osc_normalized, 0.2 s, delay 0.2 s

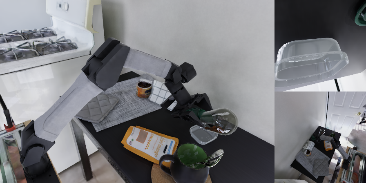R 533 -225 97, 22 -67 -71, 97 8 24, 70. Camera 29 -422 510, 54 65 -54, 77 -64 2

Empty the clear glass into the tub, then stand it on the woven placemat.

[0.000, 0.006, -0.015, -0.036, 0.056, 0.028, 0.20]
